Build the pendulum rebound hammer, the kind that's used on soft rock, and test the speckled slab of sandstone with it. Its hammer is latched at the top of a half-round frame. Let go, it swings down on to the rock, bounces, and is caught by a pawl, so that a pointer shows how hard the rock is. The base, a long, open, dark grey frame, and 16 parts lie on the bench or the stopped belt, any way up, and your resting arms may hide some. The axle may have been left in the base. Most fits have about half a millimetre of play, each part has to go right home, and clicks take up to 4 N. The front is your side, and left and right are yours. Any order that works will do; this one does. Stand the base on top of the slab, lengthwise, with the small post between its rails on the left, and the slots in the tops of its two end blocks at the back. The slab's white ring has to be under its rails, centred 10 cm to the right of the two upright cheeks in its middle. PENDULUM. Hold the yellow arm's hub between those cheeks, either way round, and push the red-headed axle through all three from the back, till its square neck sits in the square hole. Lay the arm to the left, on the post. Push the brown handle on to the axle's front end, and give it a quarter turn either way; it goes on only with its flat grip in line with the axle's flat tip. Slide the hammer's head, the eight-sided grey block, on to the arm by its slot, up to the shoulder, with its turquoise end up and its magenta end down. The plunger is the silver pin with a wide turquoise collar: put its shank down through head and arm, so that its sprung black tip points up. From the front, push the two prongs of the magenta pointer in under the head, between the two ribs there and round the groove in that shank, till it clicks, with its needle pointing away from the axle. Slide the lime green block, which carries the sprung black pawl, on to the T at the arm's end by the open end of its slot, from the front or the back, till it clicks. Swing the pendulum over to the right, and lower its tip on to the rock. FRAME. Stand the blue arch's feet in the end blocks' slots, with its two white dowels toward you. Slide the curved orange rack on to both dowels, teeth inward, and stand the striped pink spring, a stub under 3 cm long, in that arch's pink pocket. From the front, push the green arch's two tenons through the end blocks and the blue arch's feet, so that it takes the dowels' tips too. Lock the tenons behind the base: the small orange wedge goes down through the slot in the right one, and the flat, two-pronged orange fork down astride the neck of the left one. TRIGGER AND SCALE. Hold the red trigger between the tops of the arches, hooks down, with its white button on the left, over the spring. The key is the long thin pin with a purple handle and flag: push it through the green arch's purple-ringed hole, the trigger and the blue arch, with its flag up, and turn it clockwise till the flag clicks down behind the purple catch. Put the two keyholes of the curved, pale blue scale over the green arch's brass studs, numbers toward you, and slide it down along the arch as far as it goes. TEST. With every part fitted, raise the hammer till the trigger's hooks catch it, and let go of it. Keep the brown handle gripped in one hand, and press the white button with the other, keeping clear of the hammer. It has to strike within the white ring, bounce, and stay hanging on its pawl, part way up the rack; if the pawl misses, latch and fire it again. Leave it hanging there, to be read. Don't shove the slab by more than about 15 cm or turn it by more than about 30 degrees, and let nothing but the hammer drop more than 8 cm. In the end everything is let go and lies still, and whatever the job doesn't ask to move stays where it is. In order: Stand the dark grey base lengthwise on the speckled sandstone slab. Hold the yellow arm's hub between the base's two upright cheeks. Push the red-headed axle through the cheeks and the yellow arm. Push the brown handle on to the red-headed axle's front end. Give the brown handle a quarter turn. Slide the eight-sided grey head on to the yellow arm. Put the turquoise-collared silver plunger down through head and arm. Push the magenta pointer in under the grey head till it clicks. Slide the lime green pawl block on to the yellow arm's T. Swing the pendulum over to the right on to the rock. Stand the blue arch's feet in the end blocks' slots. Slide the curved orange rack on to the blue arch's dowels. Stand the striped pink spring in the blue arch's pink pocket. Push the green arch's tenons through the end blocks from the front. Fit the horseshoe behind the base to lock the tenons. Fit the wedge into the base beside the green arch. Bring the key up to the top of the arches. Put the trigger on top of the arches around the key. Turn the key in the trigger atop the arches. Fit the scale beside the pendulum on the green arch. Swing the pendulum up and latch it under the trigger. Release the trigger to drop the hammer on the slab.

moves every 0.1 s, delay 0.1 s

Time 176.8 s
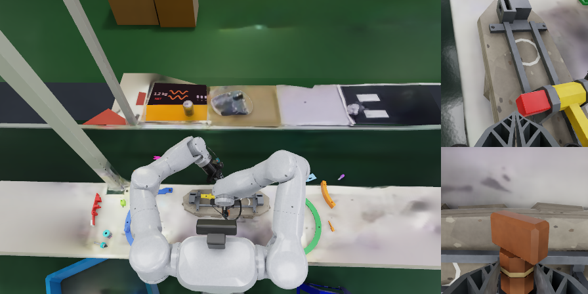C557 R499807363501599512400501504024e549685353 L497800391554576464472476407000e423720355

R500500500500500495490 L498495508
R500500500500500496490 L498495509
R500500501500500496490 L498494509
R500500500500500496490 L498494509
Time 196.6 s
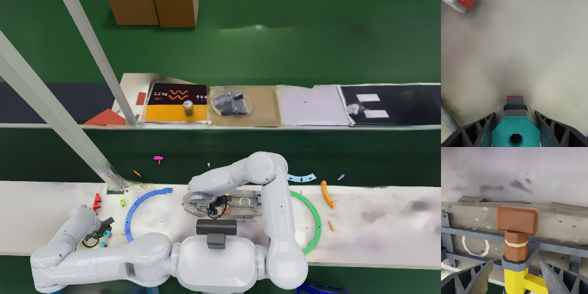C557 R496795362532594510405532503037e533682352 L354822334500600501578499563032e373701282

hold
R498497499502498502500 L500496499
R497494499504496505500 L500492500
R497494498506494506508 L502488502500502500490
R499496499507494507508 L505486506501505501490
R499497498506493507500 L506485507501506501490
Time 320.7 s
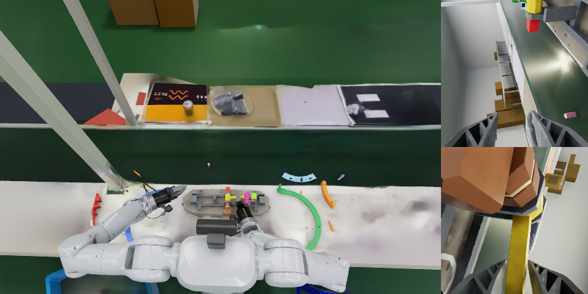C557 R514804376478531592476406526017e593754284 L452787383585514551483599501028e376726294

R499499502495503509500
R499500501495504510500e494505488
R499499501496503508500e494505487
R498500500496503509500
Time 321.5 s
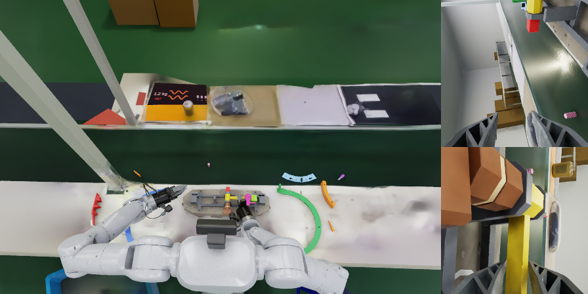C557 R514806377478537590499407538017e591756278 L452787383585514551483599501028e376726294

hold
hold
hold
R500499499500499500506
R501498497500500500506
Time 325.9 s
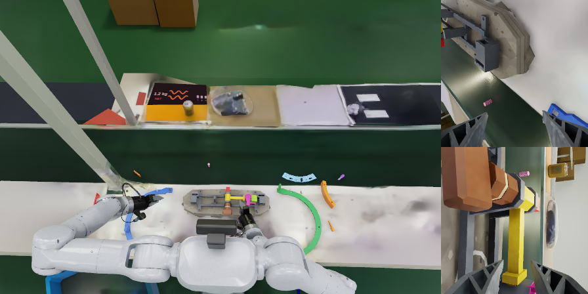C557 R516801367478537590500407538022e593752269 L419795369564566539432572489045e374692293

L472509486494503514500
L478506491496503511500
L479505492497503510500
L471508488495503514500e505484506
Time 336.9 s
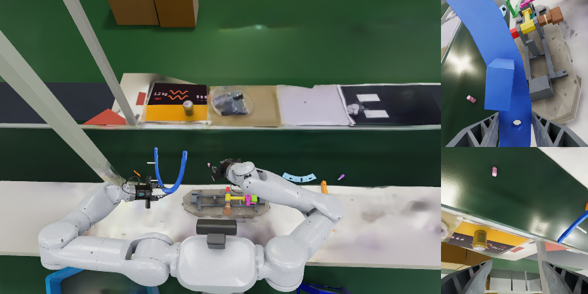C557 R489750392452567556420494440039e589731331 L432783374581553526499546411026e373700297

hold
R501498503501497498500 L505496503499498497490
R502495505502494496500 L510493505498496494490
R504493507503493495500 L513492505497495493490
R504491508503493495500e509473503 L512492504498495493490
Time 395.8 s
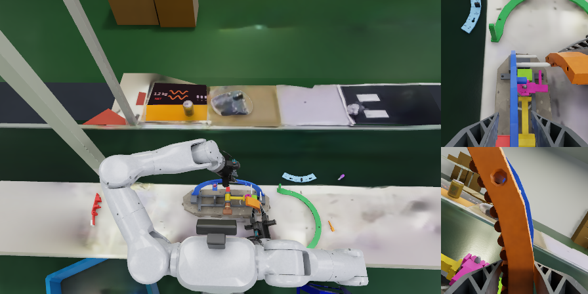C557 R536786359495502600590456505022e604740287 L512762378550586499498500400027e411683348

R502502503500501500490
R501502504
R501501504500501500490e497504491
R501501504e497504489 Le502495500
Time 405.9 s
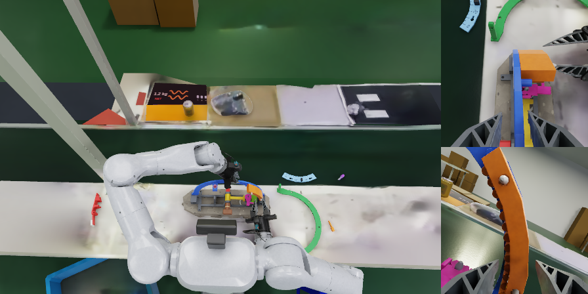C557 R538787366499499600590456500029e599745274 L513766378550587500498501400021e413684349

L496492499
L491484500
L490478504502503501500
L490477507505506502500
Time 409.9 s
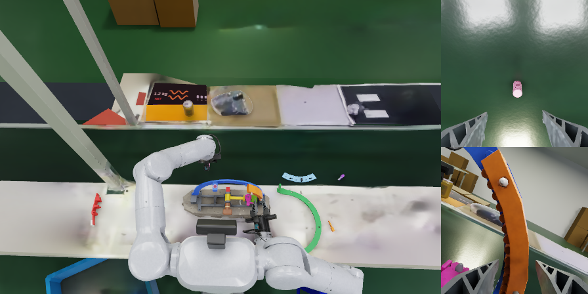C557 R538787366499499600590457501029e599745274 L476805426502597526400502499046e436698359

L499509502500502501500
L499508501
L500507500500502501500
L500505500
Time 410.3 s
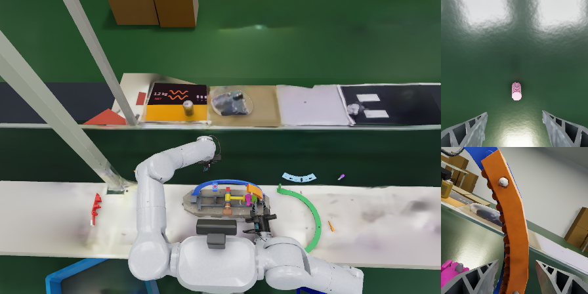C557 R538787366499499600590457501029e599745274 L476808427501597526400501501046e437700359

L500503499
hold
hold
hold
L500507501499500500482
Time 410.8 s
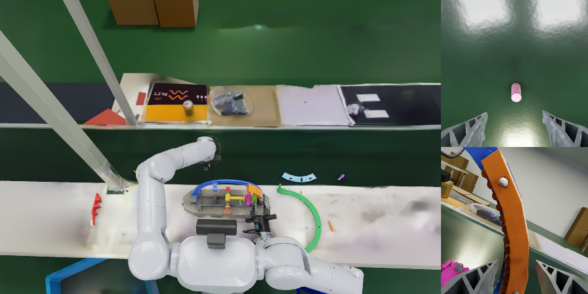C557 R538787366499499600590457501029e599745274 L476808427501597526400501502046e438702359

L500513503499500500482
L500518504498500501490
L500519504
L500517504
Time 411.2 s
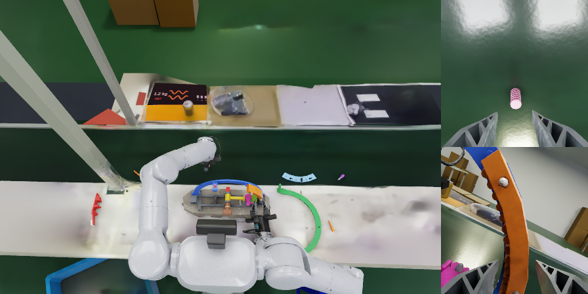C557 R538787366499499600590457501029e599745274 L476814429500597524400500502028e440706359

L499511502
L500508501
L501508502
L501509501
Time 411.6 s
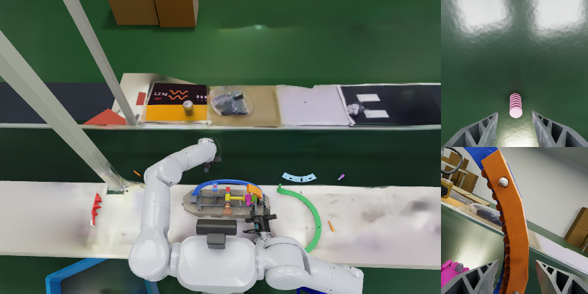C557 R538787366499499600590457501029e599745274 L476818429500597524400500502028e443710359

L500508501
L500507501
L500507502
L500507501
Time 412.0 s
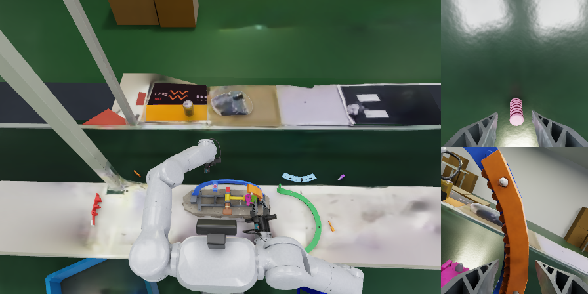C557 R538787366499499600590457501029e599745274 L476821430500597524400500502028e444713359

L500504500499500500472
L500502500499500500472
L501500501500499500485
L501500500500500500490
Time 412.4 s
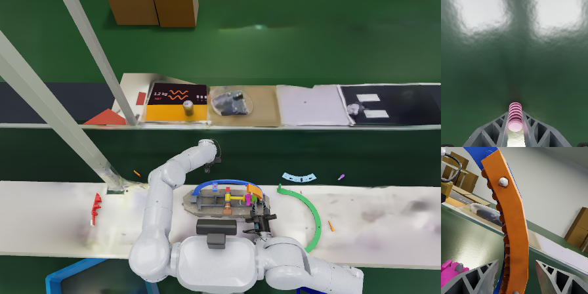C557 R538787366499499600590457501029e599745274 L476822430500597523400500501011e445714359

L501500500500500500490
L501500499500500499490
hold
hold
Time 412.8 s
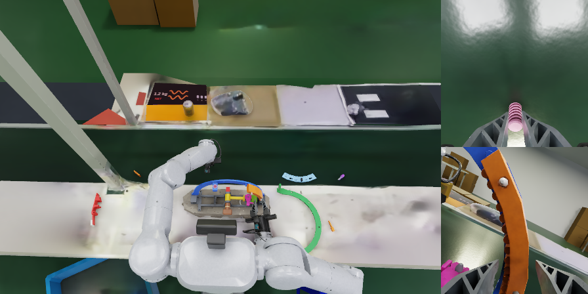C557 R538787366499499600590457501029e599745274 L476822430501597523400500501011e445714359

hold
hold
R495498497500498500500 L500498501
R489496494500496501500 L500496501
R487496491499495501500 L500494500
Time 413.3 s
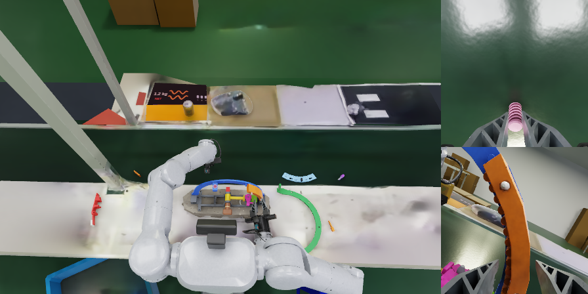C557 R536786366497499600590457503029e600745274 L476821430501597523400501501011e444714359

R488497492499495500500 L499494500
R488496493499494500516 L499492499
R487496494499493500516 L500489499
R486495495499493500510 L500487499500501500490
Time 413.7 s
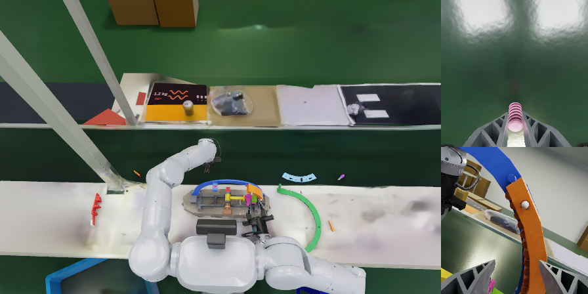C557 R531784363488500599590458511043e601743275 L476818429501597523400501501011e443711359

R487494495499494500500 L500487499
R487493496499494500500 L499487498500502501490
R489495496500495500500 L500489498
R490496496500495499500 L500488498
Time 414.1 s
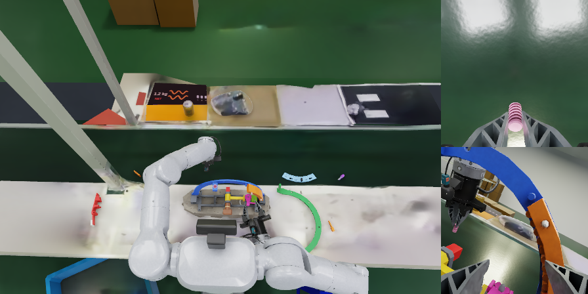C557 R526782361480501598589458519044e603741275 L476813429501597523400500504011e441706359

R490496496499495499500 L500487497500501500490
R491495496500495500500 L501484497501502500490
R491495496500496500500 L500484497501502500490
R491496496499496499500 L500484497500502500490
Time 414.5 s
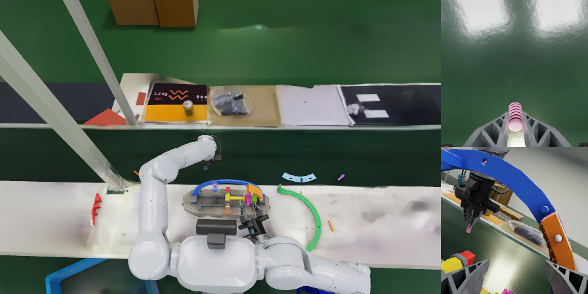C557 R522780359474502596587458525044e604739276 L477808427502597523400500506011e439701359

R491495496500495499500 L499485497500502500490
R491495496500495500500 L500485497
R492496497500496500500 L500487497501502500490
R492496496500496499500 L501487497
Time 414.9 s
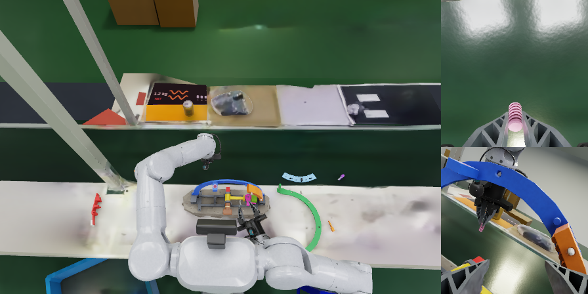C557 R519779358468503595585458530044e605737276 L477803426502597523400500508011e437697358

R492496495499495499500 L501486496500502500490
R492496495499495499500 L501485496
R493496495500496499500 L500485496500502500490e489492497
R492496495500496499500 L500485495e489492497
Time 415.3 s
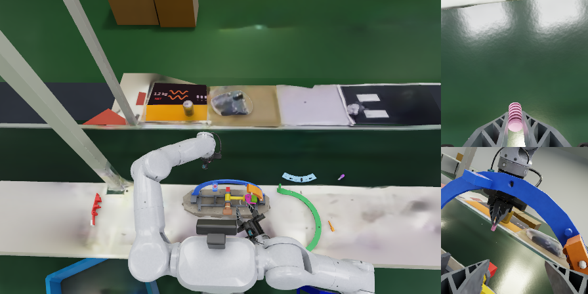C557 R515777356462504592583457536044e606735277 L477797424503597523401500511011e434692358

R492496495499495499500 L501485495500502500490
R492495495500495499500 L501485495
R494496495500496499500 L500487496501502500490
R493497496500496499500 L500488495
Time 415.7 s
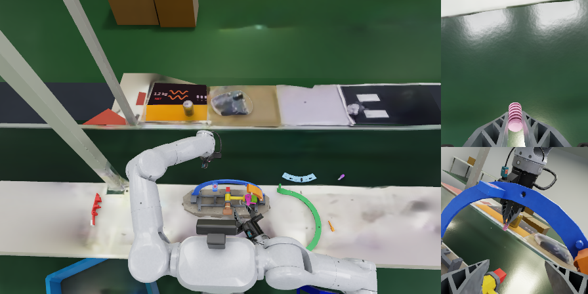C557 R512775354456505590580456541044e607733278 L477792422503597523401500514011e432689356

R493496497500496499500 L501487493500502500490
R493496498500496498500 L502486493
R493496498499495498500 L501486493500502500490
R494496498499495499500 L501487492501502500490
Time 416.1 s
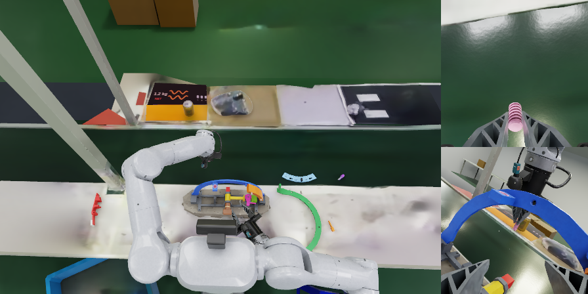C557 R509774353451507587576455547044e607732278 L478787419504597523401500516011e429685355

R494496498500496499500 L501487492501502500490
R494495499500496499500 L502487492500502500490
R495496499500496499500 L501489494
R496496503500497498500 L501489493500502500490
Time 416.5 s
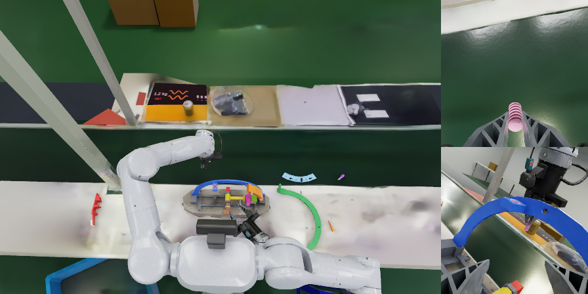C557 R507773352445508583573455552044e608730279 L479782416505597524402500518011e427681353

R495496506500496498500 L501489491
R495495508501496498500 L501488490501502500490e490494495
R496496508501496498500 L501489490501502500490e490495495
R495496508500496498500 L502489489500502500490
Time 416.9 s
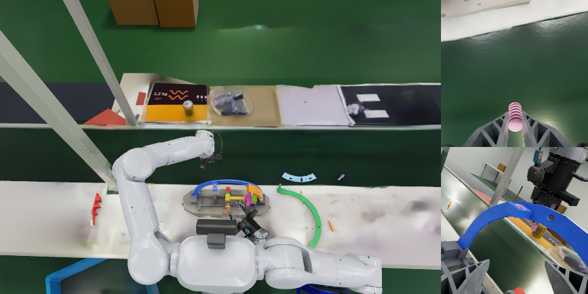C557 R505772354441510580568453556044e609729281 L479778412505597524402500521011e425678351

R495495508500496498500 L502488490500502500490
R496495508500496499500 L502488490501502500490
R497496507501496499500 L501490491
R498496508501497499500 L502490491500502500490
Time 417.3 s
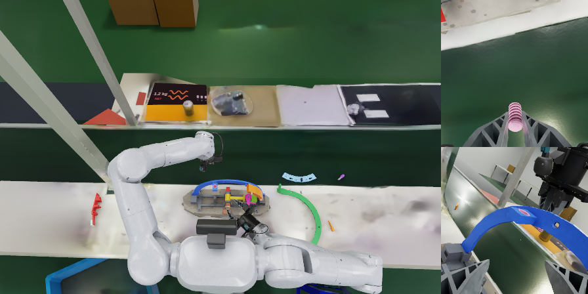C557 R502771356436512576564453561044e609728282 L480774408506597524403500523011e422675349

R499498509500498498500 L501489491
R499498510 L501489490500502500490
R498498510501498499500 L502489490501502500490
R498498509 L502489490501502500490
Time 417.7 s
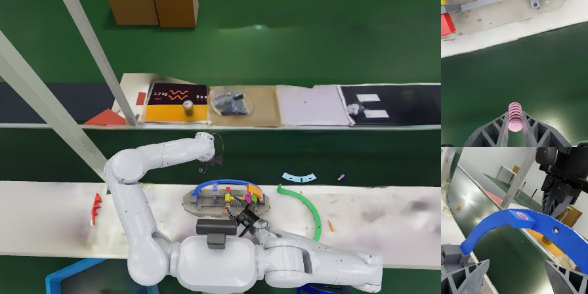C557 R502770359434513574561452563044e609728284 L481770404507597524403500526011e421672347

R499498510500498499500 L502488490500502500490
R498498509 L501488490500502500490
R499498509501499499500 L501490492
R499499505 L501490491501502500490
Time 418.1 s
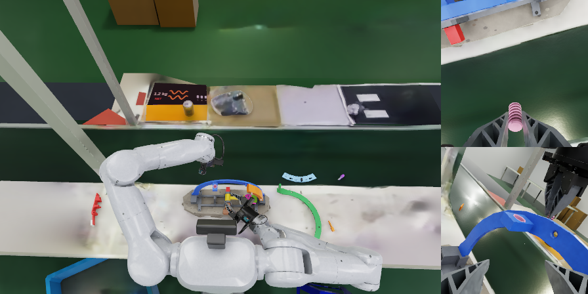C557 R501770362432514572559451565044e609728284 L482766401507597524404500528011e419670345

R500499503 L502490490
L502489490500502500490
L502489490500502500490e493498495
L501488491501502500490e492498495
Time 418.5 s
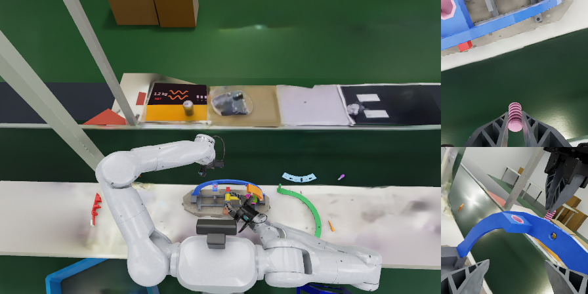C557 R501769363432514572559451564044e609729285 L482762397508597524405500531011e418667343

L502489489
L502489489500502500490
L501490492
L501490492501502500490
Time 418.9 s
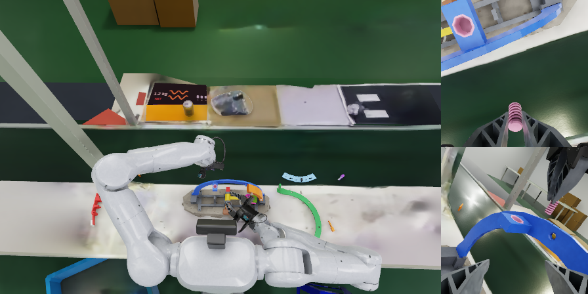C557 R501769363432514572559451564044e609729285 L483758393509597524406500533011e415666340

L501490490501502500490
L502489489500503500490
L502489490
L502489490501502500490
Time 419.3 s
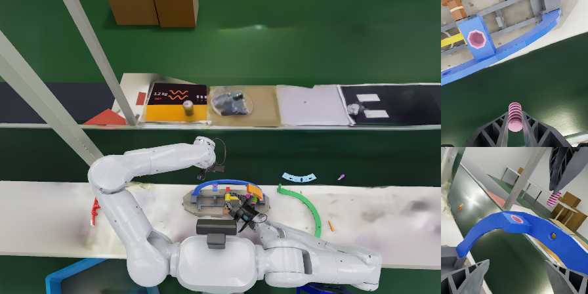C557 R501769363432514572559451564044e609729285 L484754389510597524407500536011e414664338

L501489489
L501489489501502500490
L501491492
L502497490500502501490
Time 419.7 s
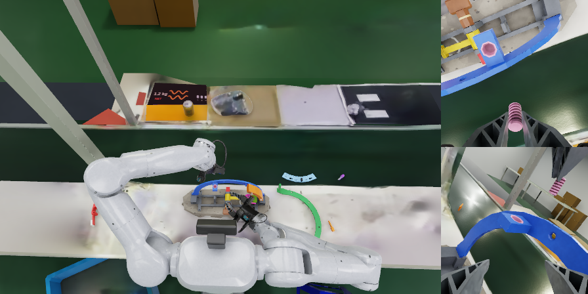C557 R501769363432514572559451564044e609729285 L485750384510596525408500538011e413662335

L502502487500503501490
L502504486501503500490e495504500
L502504488501503500490e494505501
L502505488
